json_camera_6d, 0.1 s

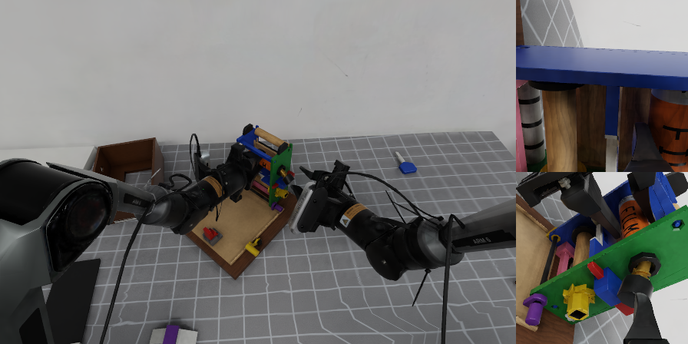R 89 15 581, -51 -45 73, 40 -88 -27, 37. L 0 -27 643, 65 -45 61, 9 -76 -65, 28. Camera 597, -3 -66 -75
{"right": {"position": [0.089, 0.015, 0.581], "rotation": [-0.763, -0.158, -0.626, 0.400, -0.877, -0.266], "gripper": 0.037}, "left": {"position": [0.000, -0.027, 0.643], "rotation": [-0.754, -0.477, 0.452, 0.088, -0.755, -0.649], "gripper": 0.028}}

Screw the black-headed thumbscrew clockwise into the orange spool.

{"right": {"position": [0.086, 0.022, 0.587], "rotation": [-0.758, -0.138, -0.638, 0.393, -0.877, -0.278], "gripper": 0.036}, "left": {"position": [0.000, -0.027, 0.643], "rotation": [-0.754, -0.475, 0.454, 0.087, -0.756, -0.649], "gripper": 0.000}}
